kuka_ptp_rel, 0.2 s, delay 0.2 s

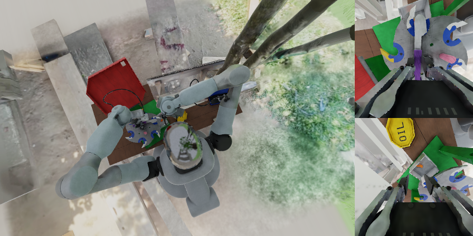R joints -115 -63 111 123 3 46 -65, 283 21 581, 9 12 -99, -78 63 0, 39. L joints 70 56 -44 -127 -71 18 51, 291 180 562, -4 -16 -99, -99 15 1, 18. Camera 51 23 1626, 17 -7 -98, -37 -93 0

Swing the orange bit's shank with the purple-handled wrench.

R: GRIP(39.8)
L: GRIP(0.0)
